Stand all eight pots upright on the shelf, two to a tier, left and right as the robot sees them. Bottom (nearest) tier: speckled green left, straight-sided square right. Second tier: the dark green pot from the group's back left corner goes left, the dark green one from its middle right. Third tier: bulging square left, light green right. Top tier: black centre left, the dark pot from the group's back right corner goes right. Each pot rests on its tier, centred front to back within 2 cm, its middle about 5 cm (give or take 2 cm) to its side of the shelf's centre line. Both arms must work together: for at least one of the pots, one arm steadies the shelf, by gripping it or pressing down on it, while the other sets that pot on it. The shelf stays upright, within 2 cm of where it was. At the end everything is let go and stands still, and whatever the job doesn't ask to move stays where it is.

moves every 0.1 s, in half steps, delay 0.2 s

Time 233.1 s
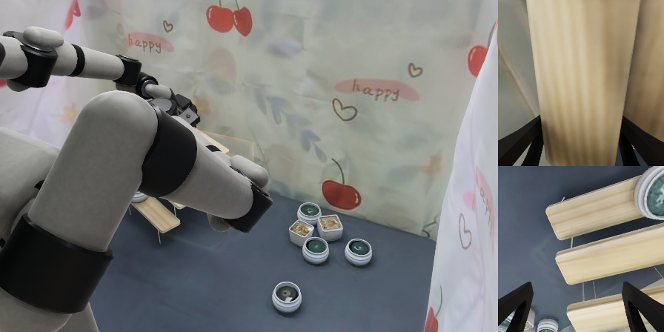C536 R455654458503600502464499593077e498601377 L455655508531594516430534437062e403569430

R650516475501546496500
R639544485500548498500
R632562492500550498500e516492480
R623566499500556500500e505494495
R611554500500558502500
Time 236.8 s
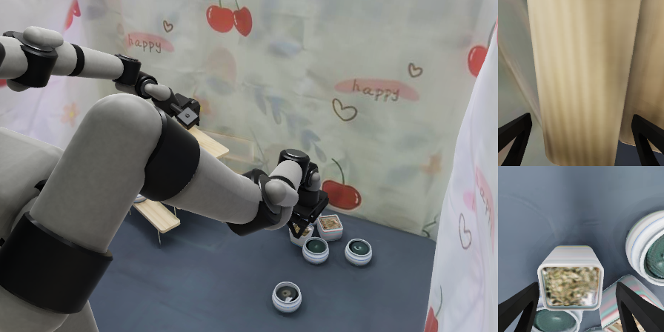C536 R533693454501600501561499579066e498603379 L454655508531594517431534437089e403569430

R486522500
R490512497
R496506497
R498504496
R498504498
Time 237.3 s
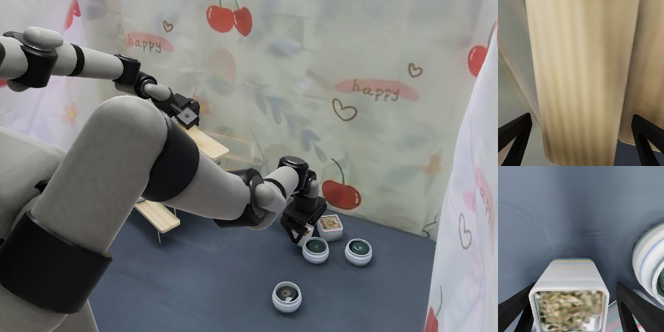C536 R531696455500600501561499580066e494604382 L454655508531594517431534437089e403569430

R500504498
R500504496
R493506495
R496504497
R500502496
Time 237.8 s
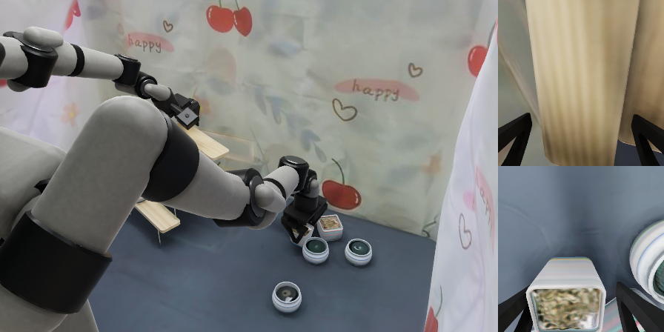C536 R531696455500600501560499580066e494604382 L454655508531594517431534437089e403569430

R501504496
R500504496
R501504496
R498504496
R499504494
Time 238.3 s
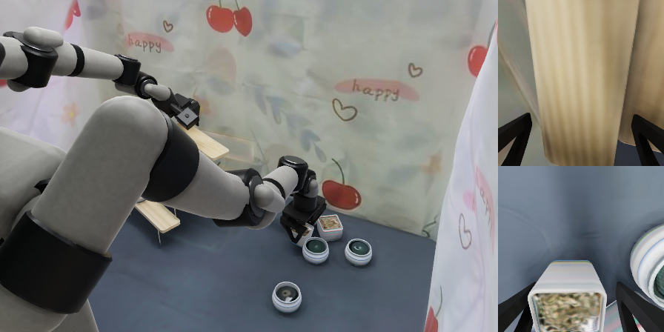C536 R532696455500600501561499580066e494604382 L454655508531594517431534437089e403569430

R497504494
R497504494
R500502496
R501504494
R501504494
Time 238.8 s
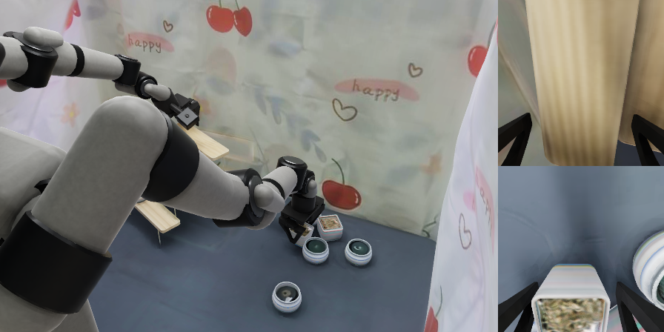C536 R530697455499600501560499580066e494604382 L454655508531594517431534437089e403569430

R501504494
R501502496498502500460
R503504494498502500460
R501504494498502500460
R498504496498500500460
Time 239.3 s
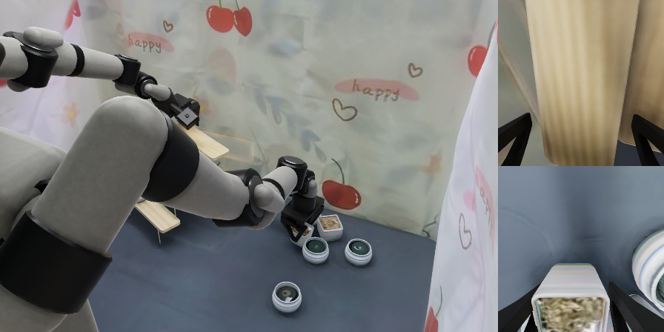C536 R532696455500600502561499579045e494605382 L454655508531594517431534437089e403569430

R498504496498500500460
R498504496498500502460
R494490499 L494484497
R490476499 L489468495
R497456504 L482438488500498498500
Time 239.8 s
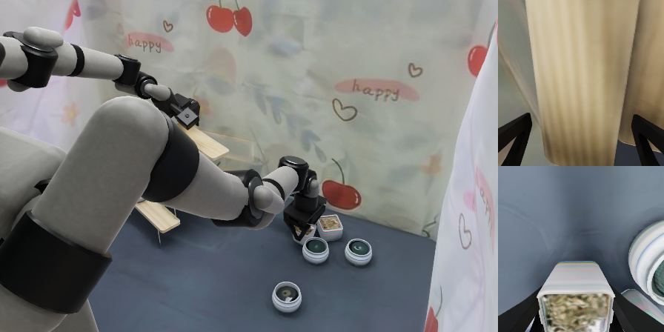C536 R531696455500600501560499580045e495603382 L455655507531594516430534437089e400566430

R513438510 L467414492504492498500
R503426508501498496490 L470410467503488496500
R476424503500492498490 L479416448505486493500
R434438490498478500490 L489418427503484492500
R413446483498468498490 L488414421503482490500
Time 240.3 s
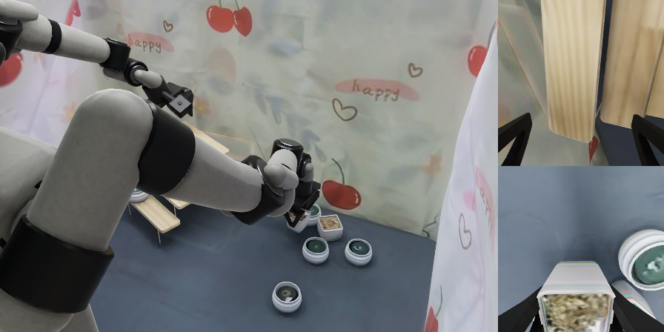C536 R525683457499600501557500582045e501597377 L451640497533593516434535434089e389551426

R390454475496460500490 L485406413505480489500
R386458472496456500490e526488467 L481402410505478489500
R382454476498454498490e517488476 L482400403504478487500
R378454477498454498490 L484398403504476487500
R376458475498452500490 L466398407504470485500
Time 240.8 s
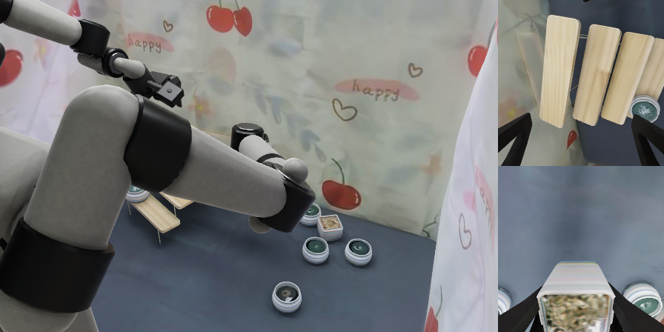C536 R496670455499600501522499597045e508592370 L450620472538590521447540425089e373531412

R377454481500450500490 L455398411504464481500
R375458483498448498490 L432402424503454475500
R369464486498446498490 L421406431505450471500
R358478493500442500490 L407418447504446469500e382536390
R361490497500442500490 L402428460504446469500e389558397
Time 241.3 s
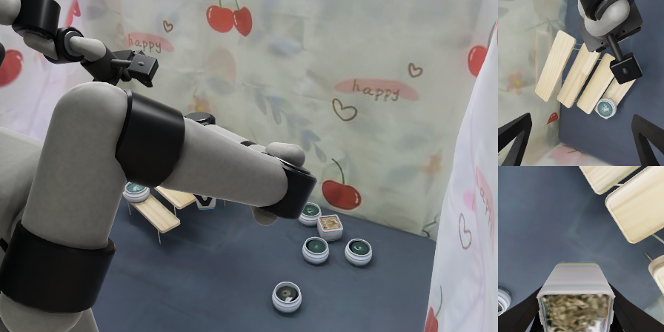C536 R465661450500600500479500598045e506589372 L439597450543583535481547414089e353523388

R383520502498448500490 L396442477500444468500
R404542510498454498490e440512550 L399444482502444468500
R432554517498464498490e443514543 L400460492503446471500
R444554517498468500490 L406466493503452471500
R477538523500484502490 L421474496501460476500
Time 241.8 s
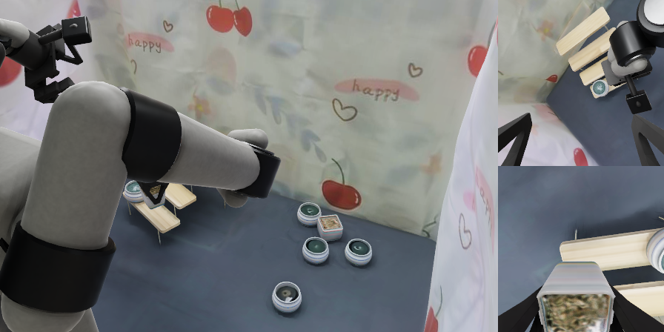C536 R439667451501600499439501579045e496590382 L414583444541571557534546418089e332537366

R498528516500494502490 L435480494500466480500
R507514509 L457490493500476486500
R504506503 L471494494501484490500
R500502498 L485498494500492496500
L495500495
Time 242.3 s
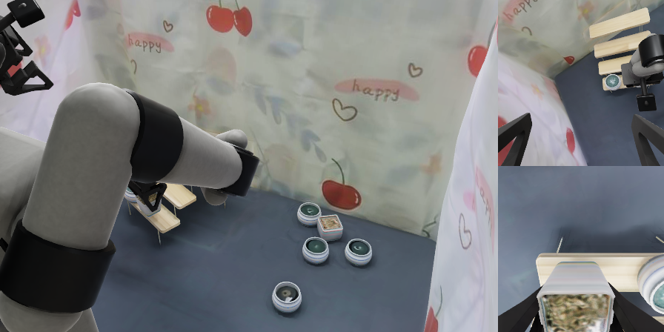C536 R438672455501600500434501575045e490593386 L400578444535565568560540431089e325550357

L499502494
L500504496
L498502496
L500502496
L500502496
L500502496
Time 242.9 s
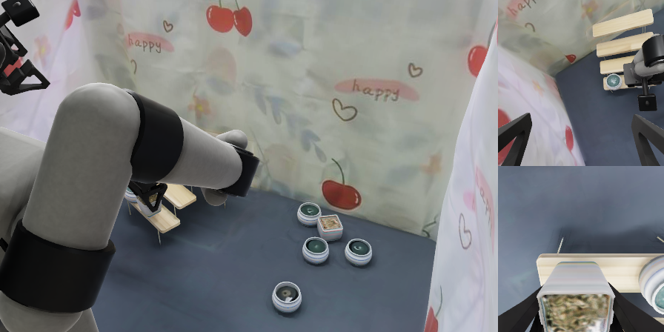C536 R437672455501600499433501575045e490593386 L399578444535565568561539431089e324551356

L500502496
L498502496
L498502496
hold
hold
R507512505
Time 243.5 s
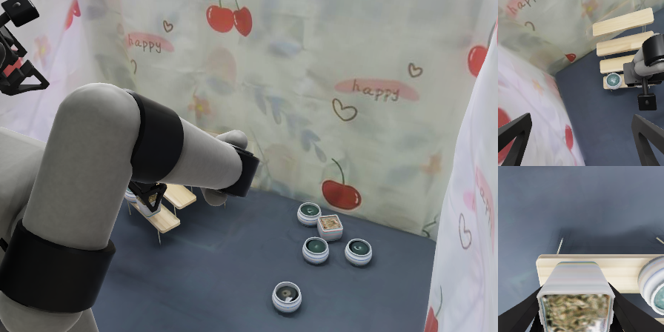C536 R437672455500600499433501575045e489593386 L399579444534565568561539431089e324551356

R514522512
R522534515
R518536514
R505528509
R500520504
R498510502
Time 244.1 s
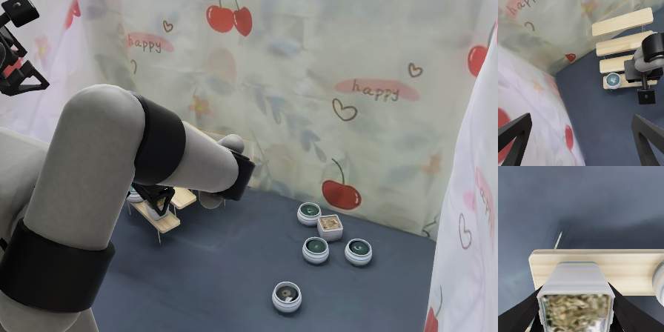C536 R441679458500600499433501575045e488595386 L399578443534565568561539431089e324551356

R498506500
R500506498
R502506498
R502506498
R502504498
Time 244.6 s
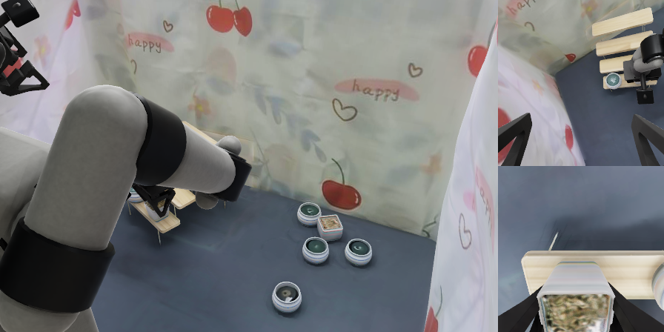C536 R441680459500600500433500574045e486596387 L399578443534565568561539431089e324551356

R502504498
R502504498
R502504498
R502504498
R501504496
R502504498
R502504498
R502504498500500500540
R502504498500500500540
R502504498500500500540
R504500500500500498522
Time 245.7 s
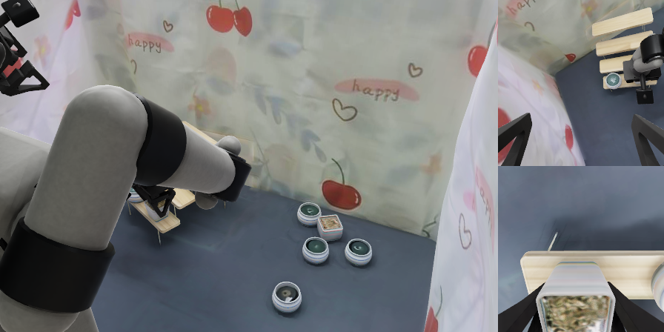C536 R440680459499600500433500574068e486596387 L399578443534565568561539431089e324551356

R504500500500500498507
hold
R504500500
R504500500
R504500500
